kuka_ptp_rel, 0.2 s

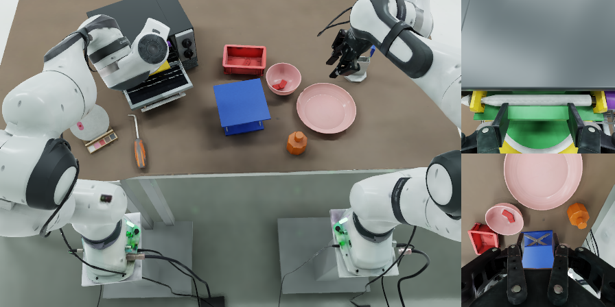R joints 9 -30 -4 -140 20 111 85, 384 -283 231, -2 35 -94, -100 -8 -1, 41. L joints -10 -22 -15 -150 47 149 -82, 491 287 174, 57 28 -77, 41 -91 -2, 62. Camera -317 18 1165, 42 0 -91, -2 -100 -1

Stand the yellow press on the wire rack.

R: GRIP(41.6)
L: PTP_REL {A1 -0.07, A2 -0.09, A3 0.02, A4 -0.02, A5 -0.15, A6 -0.08, A7 0.12}
L: GRIP(22.2)
